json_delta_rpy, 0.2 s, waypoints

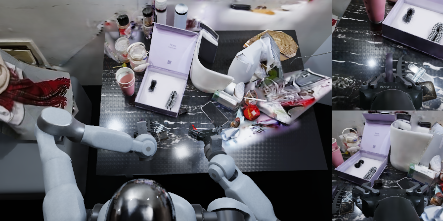R 426 -217 175, 82 12 -56, 14 -99 -2, 102. L 430 54 16, 49 8 -87, 16 -99 0, 19. Camera 3 -36 1371, 37 -2 -93, 0 -100 2

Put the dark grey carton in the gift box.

{"left": {"position": {"x": 1.7, "y": 0.9, "z": 1.5}, "rotation": {"roll": -0.1, "pitch": 0.0, "yaw": 0.1}, "grip": 0.00}}
